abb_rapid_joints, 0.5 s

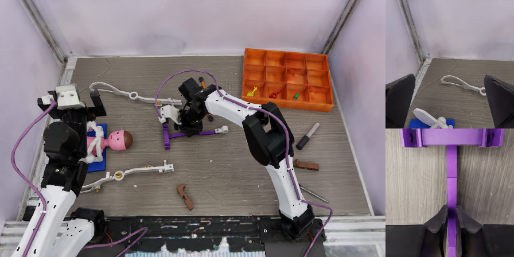R joints 37 129 99 -45 -24 -55, 349 21 24, -6 49 -87, 99 12 0, 11. L joints -9 42 35 15 -17 7, 316 312 329, 98 15 14, 16 -98 -8, 89. Camera -162 -9 962, 49 1 -87, -1 -100 -2
T_ROB_R: MoveAbsJ [37.5,128.7,99.1,-44.5,-24.3,-55.5], vmax, fine, tool0;
T_ROB_R: g_MoveTo 10.9;
T_ROB_L: MoveAbsJ [-8.7,41.9,35.1,15.1,-17.0,7.1], vmax, fine, tool0;
T_ROB_L: g_MoveTo 89.4;

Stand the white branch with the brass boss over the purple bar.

T_ROB_R: g_MoveTo 30.4;
T_ROB_L: MoveAbsJ [-9.3,44.1,35.9,9.3,-14.4,10.9], vmax, fine, tool0;
T_ROB_L: g_MoveTo 24.9;
